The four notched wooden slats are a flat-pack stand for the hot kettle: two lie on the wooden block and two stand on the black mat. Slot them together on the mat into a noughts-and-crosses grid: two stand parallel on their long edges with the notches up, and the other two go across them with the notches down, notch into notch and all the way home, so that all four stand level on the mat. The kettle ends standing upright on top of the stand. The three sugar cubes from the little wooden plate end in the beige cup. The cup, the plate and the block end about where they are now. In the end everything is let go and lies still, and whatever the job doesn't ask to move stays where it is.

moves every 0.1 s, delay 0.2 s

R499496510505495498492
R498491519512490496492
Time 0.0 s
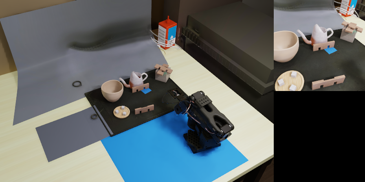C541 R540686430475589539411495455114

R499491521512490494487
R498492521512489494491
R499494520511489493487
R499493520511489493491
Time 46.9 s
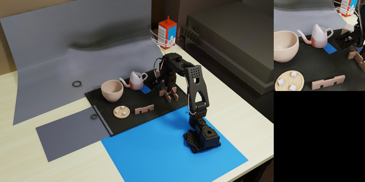C541 R531685463501600501535501406003

R501502499
hold
R500501499499500500514
R500501499499500500510
R500501500500499500506
R499494503
R499495502
R499497501
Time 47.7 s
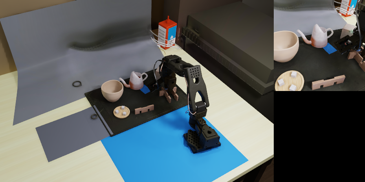C541 R532687462502600497534497406012

R500497501
R500496500
R499497501
hold
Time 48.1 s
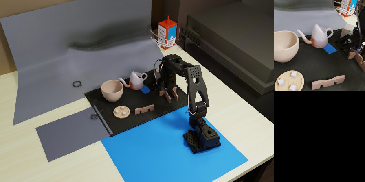C541 R532687462501600499534498406012

hold
hold
R498486499500499500500
R496472498501497500500
R490474492502492501500
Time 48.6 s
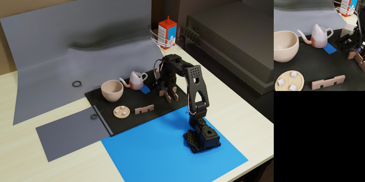C541 R532686462502600497534496406012

R485484482501487501500
R483490478501485500500
R484492479501484500500
R490496488501473500500
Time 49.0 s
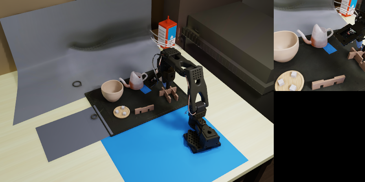C541 R528677458501600499544499410012

R496499496500462500500
R499500500500459500500
R500500501500459500500
R500500501500459500500
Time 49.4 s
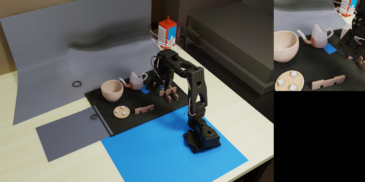C541 R525675453502600499580498440012

R499500501500458500500
R500500501500458500500
R500500501500458500500
R501500501499459500500
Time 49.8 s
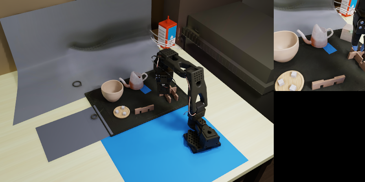C541 R524675453501600500600499502012

R501500501499459500500
R501500502499457500500
R501500502499457500500
R501501501499457500500
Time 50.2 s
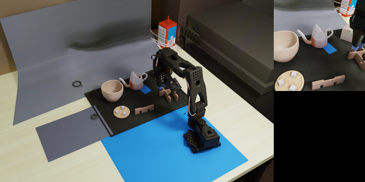C541 R524675452501600500577499563012

R501501501499456500500
R493500492499469500500
R486500482500483500500
R483500478501484501500
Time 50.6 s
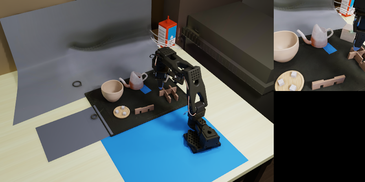C541 R524675453502600499526500597012

R483500478501483501500
R484501478500483500506
R484501479501483501506
R485502481501484501506
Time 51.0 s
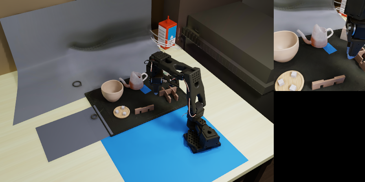C541 R518675444502600499504501600012

R487501483500486500500
R490501487500489500500
R492504490500491500500
R494506492500493500500
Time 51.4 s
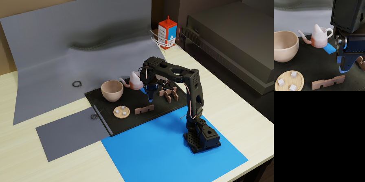C541 R513676437502600500484501599018

R496507493500494500500
R496506494500495500500
R496506494500495500500
R496506495500495500500
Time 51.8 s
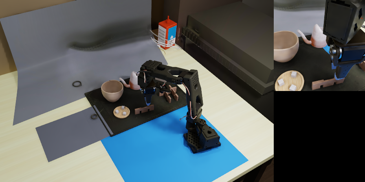C541 R511677434501600500476500597018

R497506495500495500500
R498505496500496500500
R499502497
R499501499
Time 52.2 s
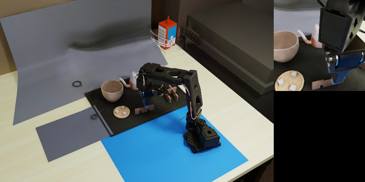C541 R509679433500600501471499596018

hold
R499502498
R500501499
hold
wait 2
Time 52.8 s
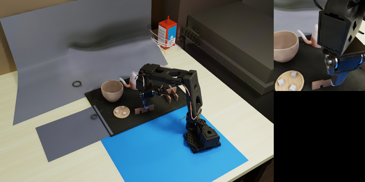C541 R509679433501600501469499595018

R500505499
R500508499
R501508499
R501507499
R500504500
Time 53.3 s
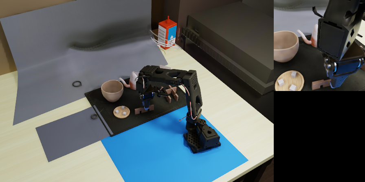C541 R509681432500600501469499595018

R500504498500500500494
R501506497500500500494
R501505497500499500495
R500501499500500500486
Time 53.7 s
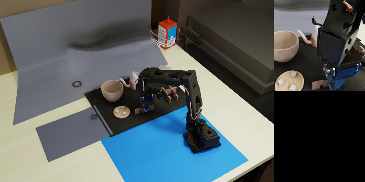C541 R509683432500600501468499595016

R500500500500500500487
R500499500500500501495
hold
hold
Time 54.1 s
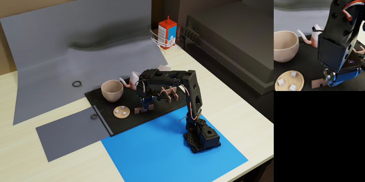C541 R509684432501600501468499595003

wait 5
R499487500
R499474501501500501498
R497480502502521503498
R497492502502542502498
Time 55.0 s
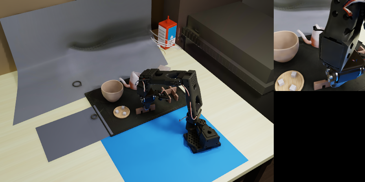C541 R510682431503600499468502595003

R499498501500546500498
R499498501500544501498
R500498501501544501498
R500498501501544501498
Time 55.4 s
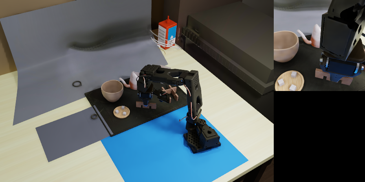C541 R509679431501600500524499597003

R500499501501542501498
R500499502501541501498
R499498501501542501498
R499498501501542501498
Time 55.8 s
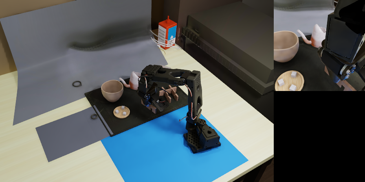C541 R509679431502600500579499562003

R500499501501542501498
R499499501501541502498
R498499500501540502498
R498498500501541502498
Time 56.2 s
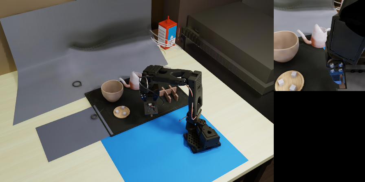C541 R510679432502600500600498500003

R505491506501529503498
R512485512502516504498
R516488517503514504498
R518495520503517504499
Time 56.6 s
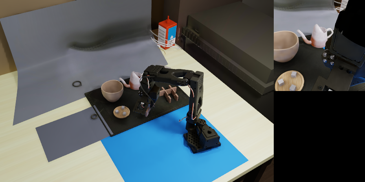C541 R510677432499600502589502454003

R518498520503517504498
R518498521503517504499
R518498521503518504499
R518498520504517504499
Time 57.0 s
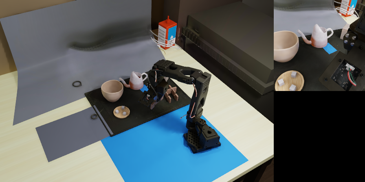C541 R518675439495600506577507437003

R519498520504517503499
R520498520504517503499
R519497522504517503499
R518497521504516503499
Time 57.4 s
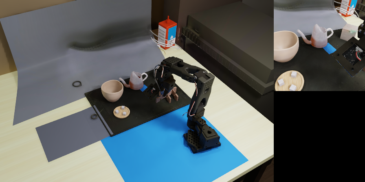C541 R525675447493599512560513421003

R512499514503510502499
R510498513503509502499
R510498513503509502499
R510497513503509502499
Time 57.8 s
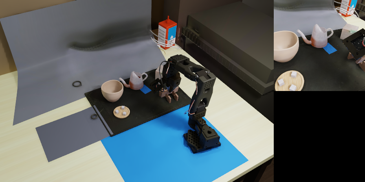C541 R531675453493598516545518413003

R509497511503508501499
R507498509502506501499
R502500505
R499502502501500500499
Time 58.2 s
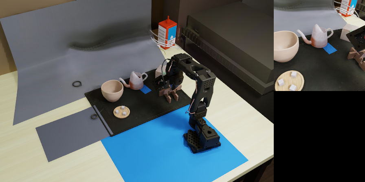C541 R534674456493598519537520409003

R498502501
R498502501
R499502501
R499503501500500500499
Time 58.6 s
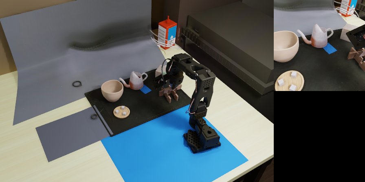C541 R534675457493597521535522409003

R499503501
R500502501
hold
hold
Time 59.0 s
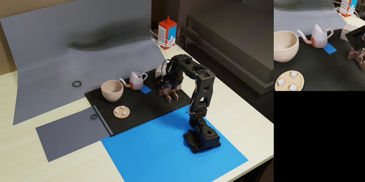C541 R534676458493597521535523409003

hold
R499502500
R498503500500499500499
R498507500
R499510500
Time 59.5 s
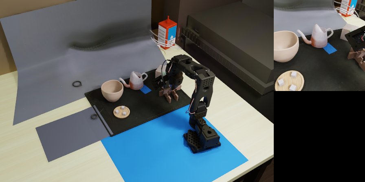C541 R534676458492597521535523409003

R498507498500499500499
R497502497500498500499
R498502498
R499504499
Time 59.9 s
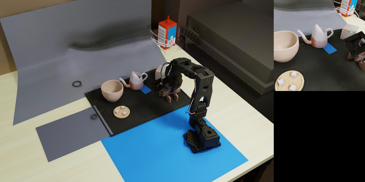C541 R533679457492598521536522409003

R500505498
R500506497
R501503496
R502502494
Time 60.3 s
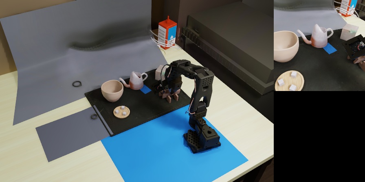C541 R533681457492597522537523410003

R502502491
R502502491
R501499496
R499499502
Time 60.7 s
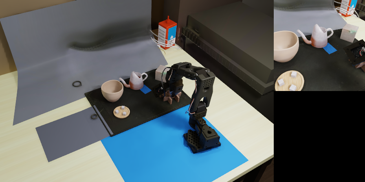C541 R534682454493598520537521410003

R497500506
R498499505
R498499505
R497500507
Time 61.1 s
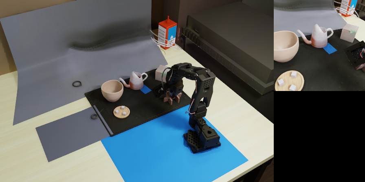C541 R534683454493598519537520410003

R498500506
R498499504
R499499504
R499499504
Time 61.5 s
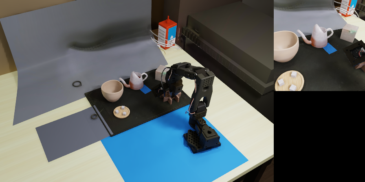C541 R534683454493598519537520409003

R499498504
R499499503
R499499503
R499499502
R499499502
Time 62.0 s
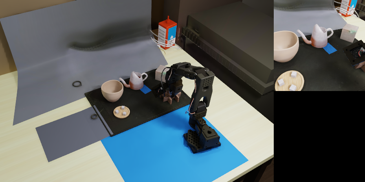C541 R534683455493598519537520409003

R499499502
hold
R501500498
R501500498
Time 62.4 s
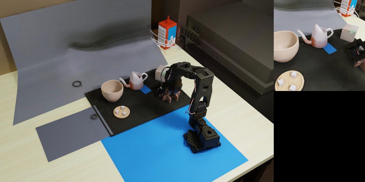C541 R533683456492597521537522410003

R501500498
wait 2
R501501498493501497499
R502502498486501494499
R501502500487500494499
R500501500491500496499
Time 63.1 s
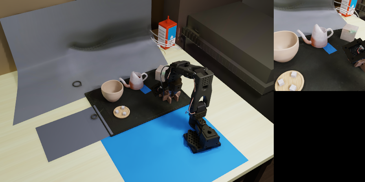C541 R534683455495599514538515409003

R501501500492500497499
R501501499492500497499
R500504499495500498499
R500507499
